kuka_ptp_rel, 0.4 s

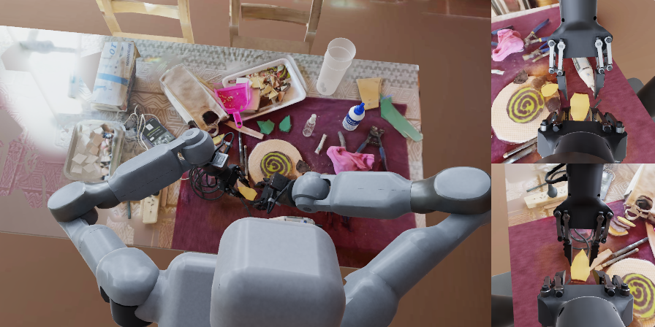R joints 43 45 -105 126 85 -25 7, 327 -6 133, 13 48 -87, 97 -26 -1, 55. L joints 15 -46 35 -105 -6 27 69, 336 17 119, -18 -54 -82, -95 33 0, 38. Camera 21 7 1380, 31 2 -95, 10 -99 2

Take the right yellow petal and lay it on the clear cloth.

R: PTP_REL {A1 7.04, A2 -7.93, A3 -11.30, A4 -10.96, A5 -20.28, A6 13.05, A7 -27.24}
R: GRIP(61.1)
L: PTP_REL {A1 7.63, A2 10.41, A3 -2.91, A4 -8.64, A5 -3.14, A6 2.24, A7 -7.35}
L: GRIP(0.0)
